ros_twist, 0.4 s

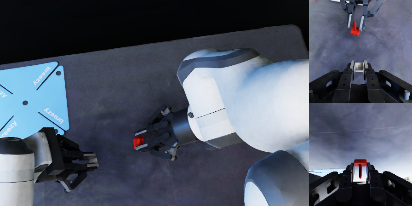R 444 -48 54, 5 77 -63, -100 7 0, 23. L 411 83 61, 12 -69 -71, -98 -18 1, 16. Camera 144 -26 1000, 38 -6 -92, -15 -99 0

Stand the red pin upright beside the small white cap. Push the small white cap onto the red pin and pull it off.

right_twist: {linear: {x: -0.036, y: 0.095, z: -0.006}, angular: {x: 0.00, y: 0.00, z: 0.11}}
right_gripper: {position: 0.000}
left_twist: {linear: {x: 0.000, y: 0.000, z: 0.000}, angular: {x: 0.00, y: 0.00, z: 0.00}}
left_gripper: {position: 0.000}
